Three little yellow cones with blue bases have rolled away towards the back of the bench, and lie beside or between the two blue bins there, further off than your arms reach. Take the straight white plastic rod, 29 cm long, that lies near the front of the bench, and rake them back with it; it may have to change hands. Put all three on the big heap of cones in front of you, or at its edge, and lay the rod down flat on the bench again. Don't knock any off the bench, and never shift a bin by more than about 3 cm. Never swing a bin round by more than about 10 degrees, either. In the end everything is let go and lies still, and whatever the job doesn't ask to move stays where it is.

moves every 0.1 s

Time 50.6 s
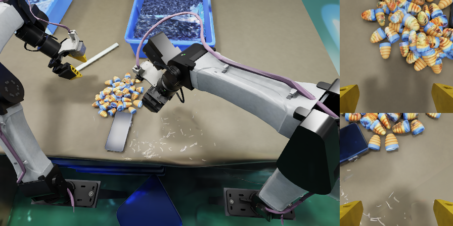C564 R487621322463590524554500584072 L418622355551586499503497400072

L502487501502499497500
L501490501502499498500
L500493501
L500495501
L500496501
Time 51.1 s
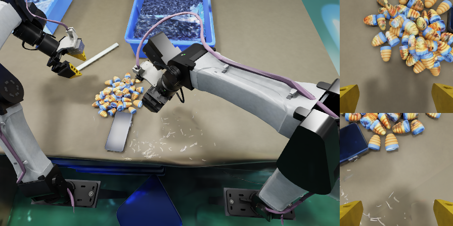C564 R487621322463590524554500584072 L419620355553585499503497400072

L500496501
L499496501
L499496501
L499497501
L500497501
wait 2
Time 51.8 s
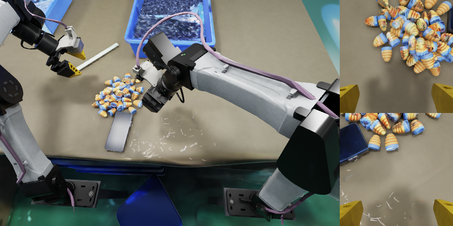C564 R487621322463590524554500584072 L419619355553585500503498400072

hold
hold
hold
hold
hold
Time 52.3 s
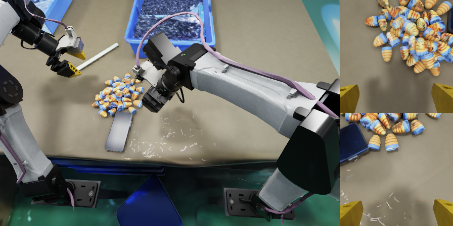C564 R487621322463590524554500584072 L419619355553585500503498400072

hold
hold
hold
hold
hold
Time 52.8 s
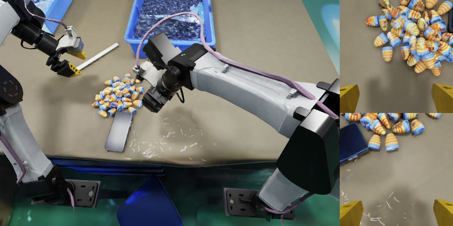C564 R487621322463590524554500584072 L419619355553585501503499400072

hold
hold
hold
hold
hold
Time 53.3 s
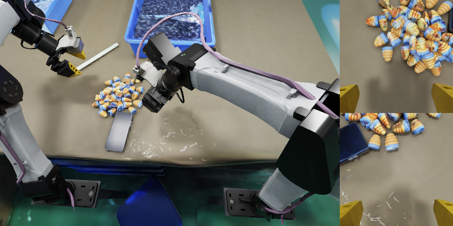C564 R487621322463590524554500584072 L419619355553585501503499400072

done
